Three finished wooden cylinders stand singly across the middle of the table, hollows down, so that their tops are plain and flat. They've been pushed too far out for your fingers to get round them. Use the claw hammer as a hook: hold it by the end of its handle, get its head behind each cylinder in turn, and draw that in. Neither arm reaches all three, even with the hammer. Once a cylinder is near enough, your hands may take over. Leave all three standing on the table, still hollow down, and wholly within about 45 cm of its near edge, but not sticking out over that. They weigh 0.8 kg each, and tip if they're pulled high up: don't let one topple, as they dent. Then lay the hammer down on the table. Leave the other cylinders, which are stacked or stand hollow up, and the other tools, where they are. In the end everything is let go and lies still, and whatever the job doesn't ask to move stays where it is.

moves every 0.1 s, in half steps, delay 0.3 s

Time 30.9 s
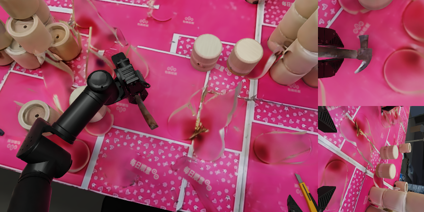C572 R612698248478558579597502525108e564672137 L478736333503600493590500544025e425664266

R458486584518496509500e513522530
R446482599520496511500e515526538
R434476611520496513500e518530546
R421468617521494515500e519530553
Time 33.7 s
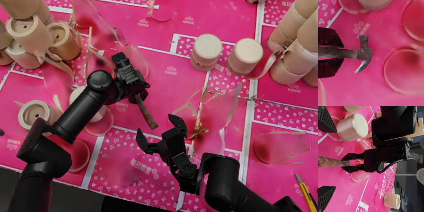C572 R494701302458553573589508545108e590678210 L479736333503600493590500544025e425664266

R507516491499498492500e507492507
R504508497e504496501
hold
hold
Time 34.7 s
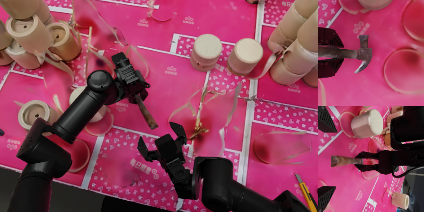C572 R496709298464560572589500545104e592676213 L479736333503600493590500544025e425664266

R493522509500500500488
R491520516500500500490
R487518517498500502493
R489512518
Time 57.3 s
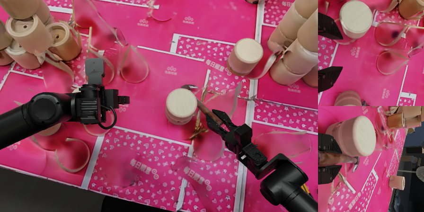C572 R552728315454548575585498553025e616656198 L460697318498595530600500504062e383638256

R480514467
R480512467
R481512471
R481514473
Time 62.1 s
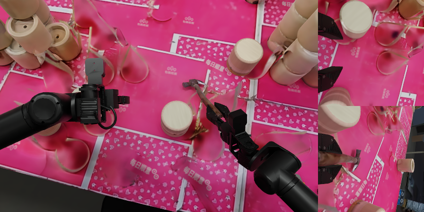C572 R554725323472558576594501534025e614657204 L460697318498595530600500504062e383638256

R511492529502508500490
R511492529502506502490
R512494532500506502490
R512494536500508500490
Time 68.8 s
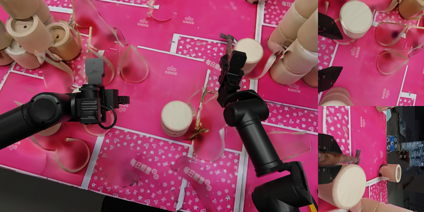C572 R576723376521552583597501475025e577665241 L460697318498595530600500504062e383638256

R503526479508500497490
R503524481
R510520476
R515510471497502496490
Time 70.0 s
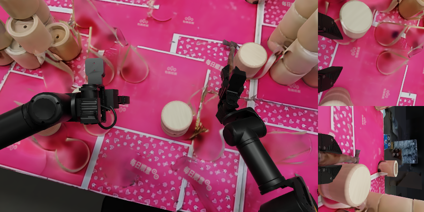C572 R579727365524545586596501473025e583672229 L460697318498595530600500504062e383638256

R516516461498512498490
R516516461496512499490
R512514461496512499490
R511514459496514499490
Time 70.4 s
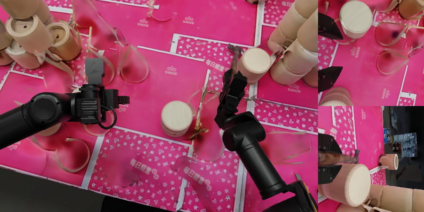C572 R581727360530545584594501466025e584673226 L460697318498595530600500504062e383638256

R509516458496514499490
R507516460498514498490
R505516461498514498490
R501514471496508499490
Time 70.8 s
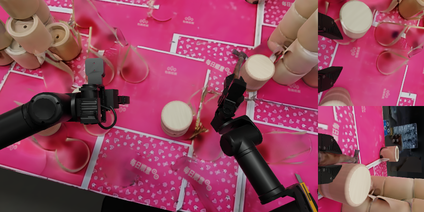C572 R583727354538545581591501458025e585675224 L460697318498595530600500504062e383638256

R499514472496506501490
R500512465496508501490
R501514459496508499490
R503514459496508499490
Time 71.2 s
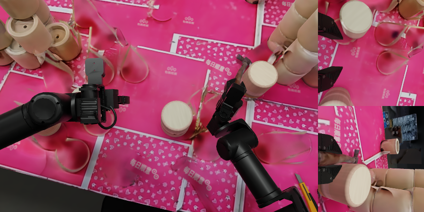C572 R583727349544545578587501451025e584677221 L460697318498595530600500504062e383638256

R503516459498508498490
R503516469498506498490
R503514469
R502512463
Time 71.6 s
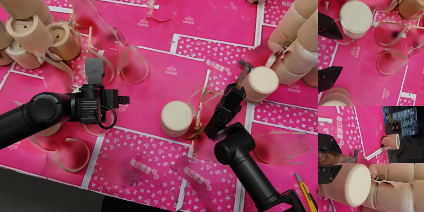C572 R583727343548546575584501446025e584678219 L460697318498595530600500504062e383638256

R503514459496502499490
R505514459496504499490
R505514459
R503516469
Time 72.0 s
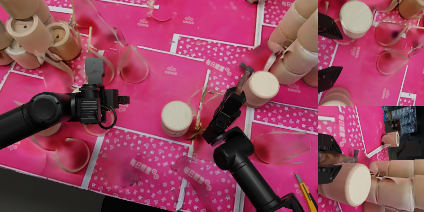C572 R583727339549545574583502444025e585679215 L460697318498595530600500504062e383638256

R505516469
R504514463
R505514457
R505514457
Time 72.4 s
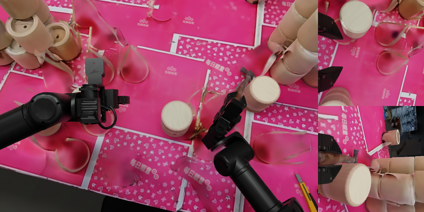C572 R583727334550545574582502443025e587680212 L460697318498595530600500504062e383638256

R505514457
R503514469
R503514469
R504514463
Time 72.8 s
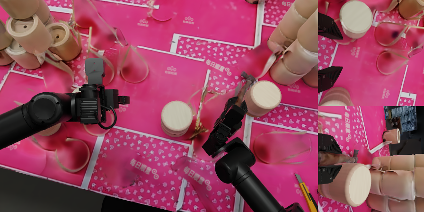C572 R583727328550545574582502443025e590680208 L460697318498595530600500504062e383638256

R503514457
R503514457
R503514457
R502514467
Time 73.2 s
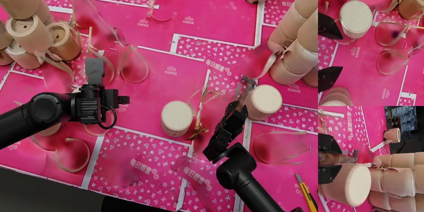C572 R583727323550545574582502443025e592679205 L460697318498595530600500504062e383638256

R502514467
R501514461
R503516457
R501516457
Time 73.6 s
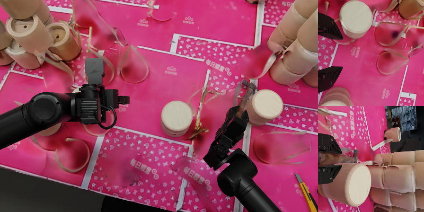C572 R583727318550545574582502443025e594679201 L460697318498595530600500504062e383638256

R500514455495500497490
R500514465495500497490
R500514467
R499514462
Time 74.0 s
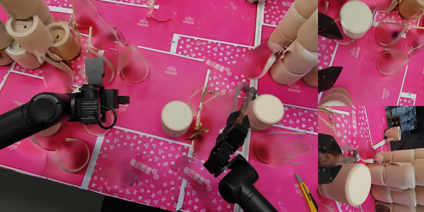C572 R584727313550545574582502443025e596678197 L460697318498595530600500504062e383638256

R500514455
R500516455494500499490
R500516455494500499490
R500516467
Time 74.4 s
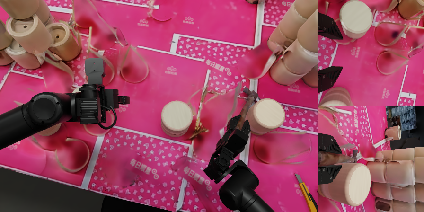C572 R583727308551545574582502443025e597677194 L460697318498595530600500504062e383638256

R500516467e498502474
R502514463e499502470
R501514461
R500514465
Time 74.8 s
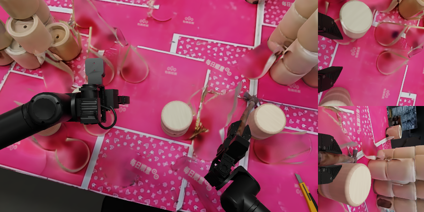C572 R584727303550545574582502443025e599676191 L460697318498595530600500504062e383638256

R500514467
R501512469
R501514469
R501514473
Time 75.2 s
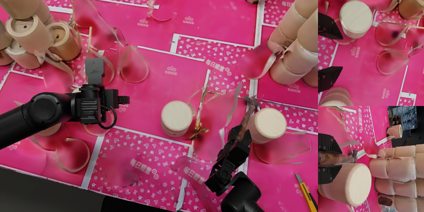C572 R584727299550546573582502443025e599676187 L460697318498595530600500504062e383638256

R500514476e496502478
R500514474e494504477
R500512476
R498512478
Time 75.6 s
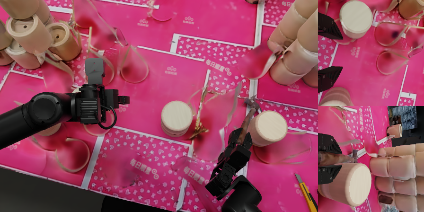C572 R584727296550545573582502443025e600676185 L460697318498595530600500504062e383638256

R498512478
R500512478
R500512476
R500512476e495502481
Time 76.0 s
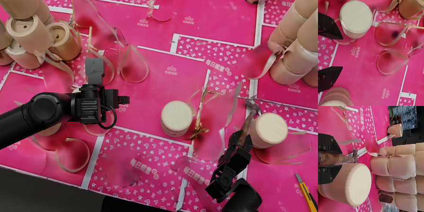C572 R584727294551545573582502443025e599676182 L460697318498595530600500504062e383638256

R500514478e494502479
R500514478
R500512478
R500512478
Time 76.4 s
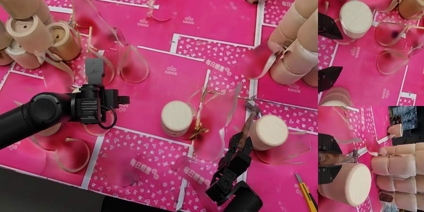C572 R584727292550545573582502443025e600676180 L460697318498595530600500504062e383638256

R501512480
R501512482
R499512484e494502487
R500512486e494502489
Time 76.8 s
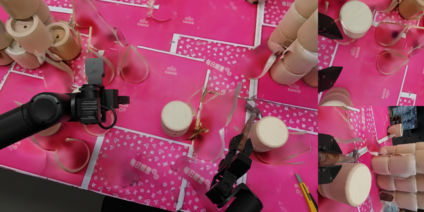C572 R584727291550545573582502443025e599676179 L460697318498595530600500504062e383638256

R500512488
R500512488
R500512488
R500512488
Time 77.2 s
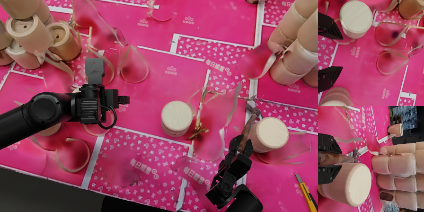C572 R584727290550545573582502443025e599676177 L460697318498595530600500504062e383638256

R500512488
R500510490
R501510492
R501508492
R501508492
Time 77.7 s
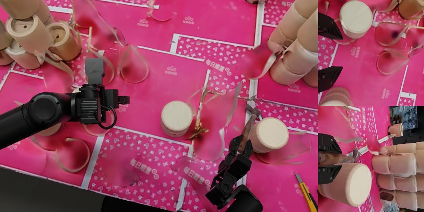C572 R584728289551546573582501443025e599676177 L460697318498595530600500504062e383638256

R499508494
R499508494
R499508494
R497506507501496496490
R493506517505492493490
R491500528507490493490
R482492527508482497490
R473496519504474499490
R477500510502476500490
R479506506502482502490
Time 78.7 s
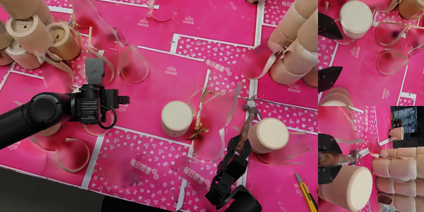C572 R582730291548543576585498448025e599676178 L460697318498595530600500504062e383638256

R480514503502486502490
R482522501500486500490
R484522499498488500490
R487526494496492501490
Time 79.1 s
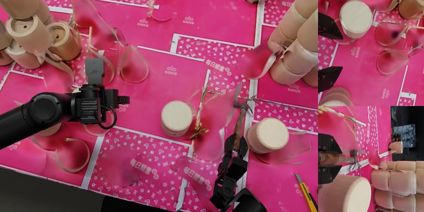C572 R579731293537542583592499460025e602673177 L460697318498595530600500504062e383638256

R488534492496496503490
R488538490494498503490
R488540488494498503490
R488534490494496503490
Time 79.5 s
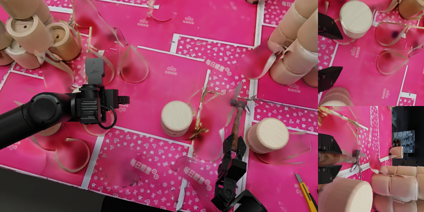C572 R577735293532542585594499465025e602673177 L460697318498595530600500504062e383638256

R490530492494498501490
R488530492494498503490
R488532492494498503490
R491528493494498503490
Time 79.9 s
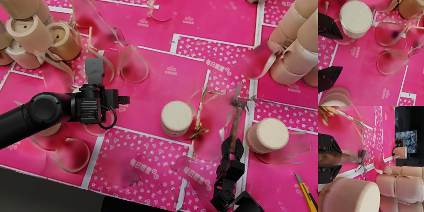C572 R577739292532544584594499465024e600674176 L460697318498595530600500504062e383638256

R491526493
R491524495
R491522495
R491520495496498503490
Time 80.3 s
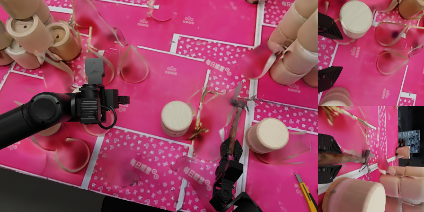C572 R577743291532546583594499465024e599675176 L460697318498595530600500504062e383638256

R491518497
R491518497494498503490
R491518497
R491516497
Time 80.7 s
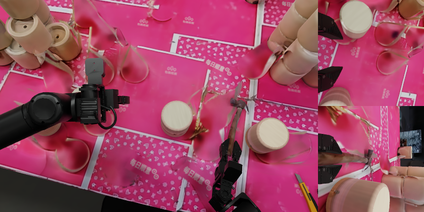C572 R576746290532547583594499465024e598676176 L460697318498595530600500504062e383638256

R491516497
R491516497
R491518497496498501490
R491518497
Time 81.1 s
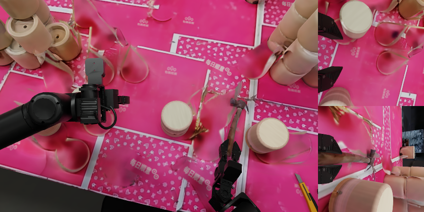C572 R576748290531548582594499465024e597677176 L460697318498595530600500504062e383638256

R491518497496498503490
R491516497
R491516497496498503490
R491512497496498503522
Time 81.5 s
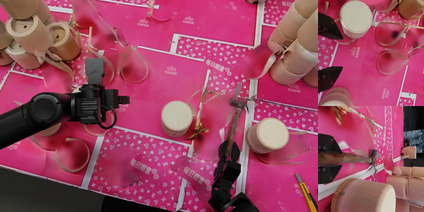C572 R576750290531549581594499465024e597677176 L460697318498595530600500504062e383638256

R494510499496498503522
R494506501498498500519
R494502501500498500509
R494502503
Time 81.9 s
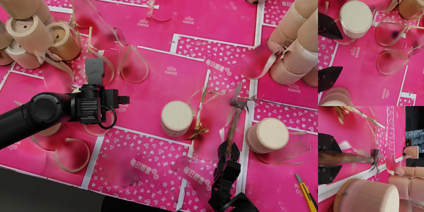C572 R576751289531550581594499465031e597677176 L460697318498595530600500504062e383638256

R494502501
R494500503
R496500503
hold
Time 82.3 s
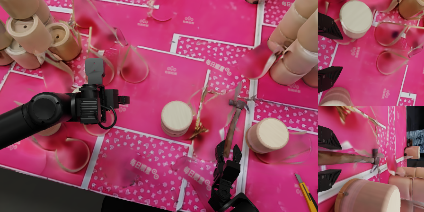C572 R576752289531551581594499465045e597677176 L460697318498595530600500504062e383638256

hold
hold
hold
R497472492500500500524
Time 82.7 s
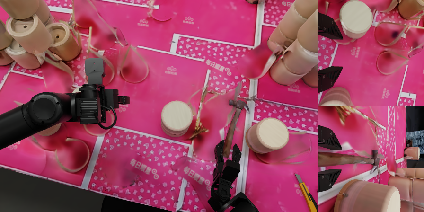C572 R575752289530551581594499466046e597677176 L460697318498595530600500504062e383638256

R493442483500500500524
R489426469496500503518
R487422460492500503507
R484420452489498504500
R481420448487498504500
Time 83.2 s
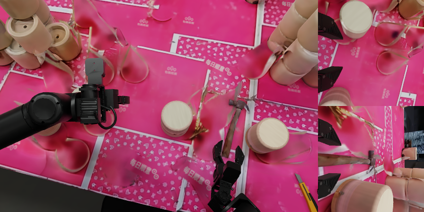C572 R574745287530551580594499465065e600674176 L460697318498595530600500504062e383638256

R481418447487500504500
R479418447489500506500
R487452470494498503500
R494484491
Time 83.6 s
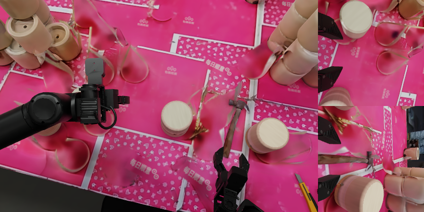C572 R571729277529559576594498465069e610664174 L460697318498595530600500504062e383638256

R501500496
hold
hold
hold
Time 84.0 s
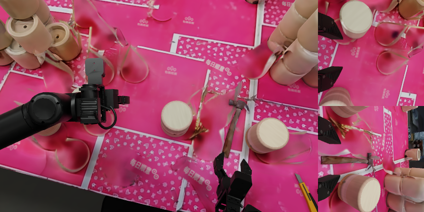C572 R568721272527562574594499466069e614658174 L460697318498595530600500504062e383638256

hold
hold
hold
hold
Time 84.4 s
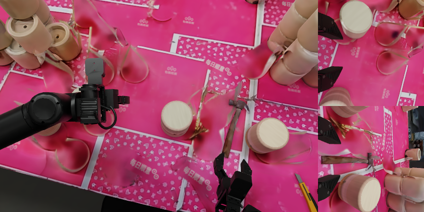C572 R568721272527562574594499466069e614658174 L460697318498595530600500504062e383638256

hold
hold
hold
hold
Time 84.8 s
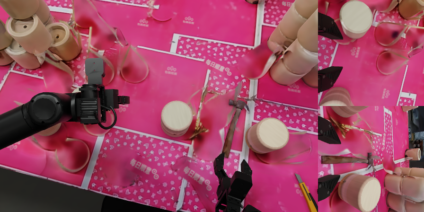C572 R569721272527562573594499466069e614658174 L460697318498595530600500504062e383638256

hold
hold
hold
hold
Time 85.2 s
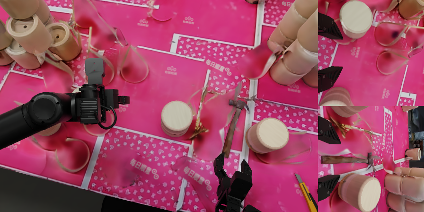C572 R569721272527562573594499466069e614658174 L460697318498595530600500504062e383638256

done
